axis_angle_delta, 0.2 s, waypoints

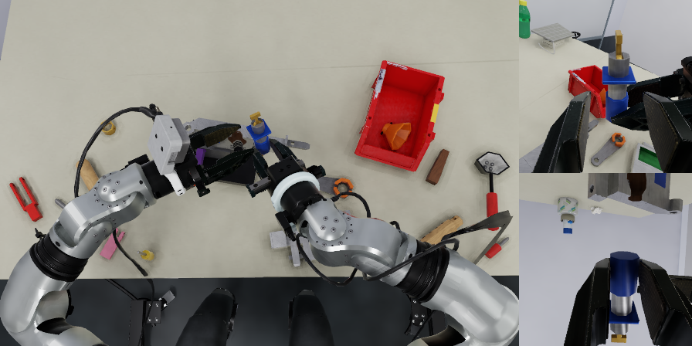R 335 3 215, 73 46 -50, -53 84 0, 20. L 333 37 244, 52 -85 -4, -82 -51 25, 39. Camera 137 -6 823, 26 2 -97, 8 -100 0

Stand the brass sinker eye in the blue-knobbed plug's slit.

right position: 0.1 0.0 0.0; rotation: -0.96 0.26 -0.05 0.3; gripper: 0.5
left position: 0.1 0.2 0.5; rotation: -0.50 -0.78 0.38 1.2; gripper: 3.9
